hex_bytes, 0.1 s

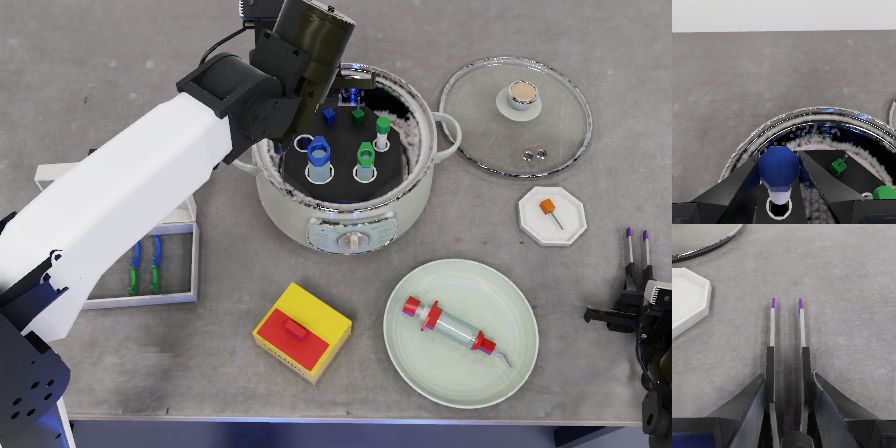R 405 741 300, 17 46 87, 98 0 -19, 28. L -44 521 475, 2 63 78, 100 0 -3, 23. Camera 754, 0 88 47, 100 0 0

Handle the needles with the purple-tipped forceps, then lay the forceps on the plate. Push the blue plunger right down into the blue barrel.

800800800800800800B367D485676F7F4801807DF6
